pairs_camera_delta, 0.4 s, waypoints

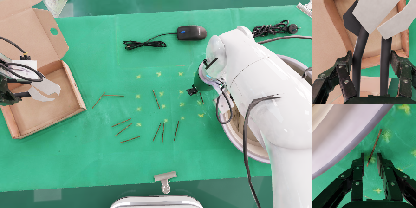R 148 -51 960, 1 15 99, -82 56 -7, 22. L -395 -46 793, -4 14 99, 14 98 -13, 64. Camera 953, 0 -16 -99

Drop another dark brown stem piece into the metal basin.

R: position x=-3 y=+1 z=+0 rotation rx=-0.2 ry=-0.2 rz=+0.3 | L: position x=+0 y=+0 z=+0 rotation rx=+0.1 ry=+0.0 rz=+0.0 grip=-41
